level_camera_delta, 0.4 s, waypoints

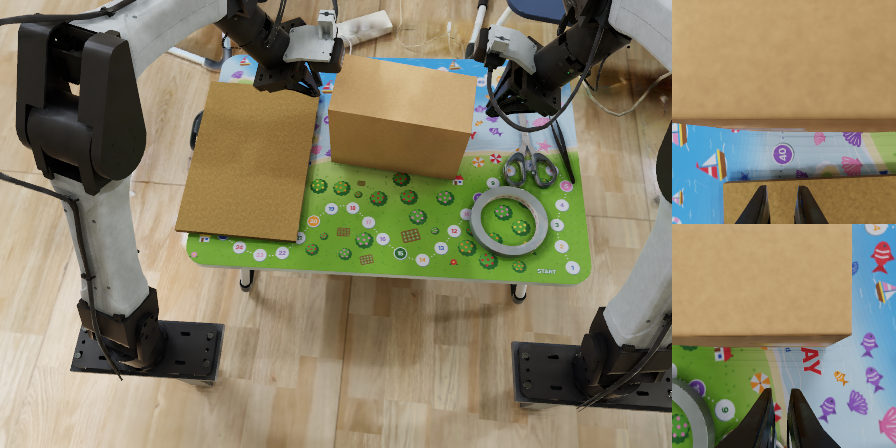R 203 651 466, -55 84 1, 19 12 97, 10. L -67 651 516, 52 86 -1, -18 10 -98, 15. Camera 754, -4 92 40, 100 5 0

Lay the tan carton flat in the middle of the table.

R495500500499500500499 L506500499499500500499
